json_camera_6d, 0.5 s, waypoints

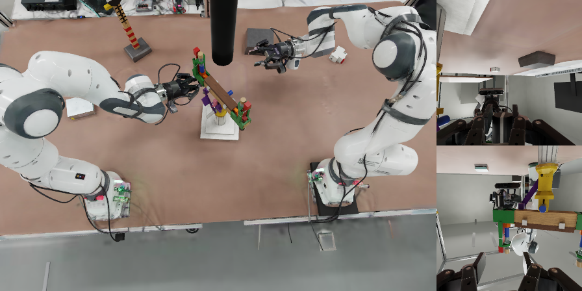R 149 -366 1020, -92 30 -25, 36 90 -25, 54. L -80 -286 1079, 84 -38 39, -49 -83 26, 28. Camera 1164, 0 -29 -96
{"right": {"position": [0.149, -0.366, 1.020], "rotation": [-0.147, 0.316, 0.937, 0.357, 0.901, -0.248], "gripper": 0.054}, "left": {"position": [-0.080, -0.286, 1.079], "rotation": [-0.231, 0.410, 0.883, -0.493, -0.831, 0.257], "gripper": 0.028}}

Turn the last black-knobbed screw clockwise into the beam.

{"right": {"position": [0.149, -0.366, 1.020], "rotation": [-0.147, 0.316, 0.937, 0.357, 0.901, -0.248], "gripper": 0.054}, "left": {"position": [-0.076, -0.288, 1.076], "rotation": [-0.227, 0.405, 0.886, -0.489, -0.834, 0.256], "gripper": 0.000}}
